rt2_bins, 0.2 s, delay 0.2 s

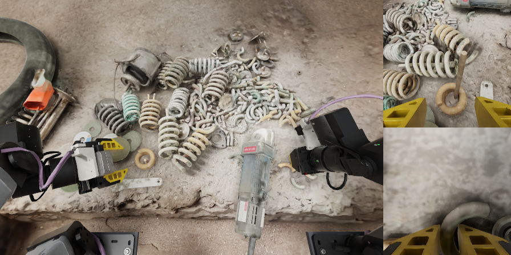R 224 -228 15, 31 4 -95, 14 -99 0, 15. L 186 237 124, 37 -79 -50, -93 -26 -27, 44. Camera 40 77 582, 45 0 -89, 0 -100 0

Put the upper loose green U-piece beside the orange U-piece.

0 128 128 128 128 128 128 255 128 128 128 128 128 128 134
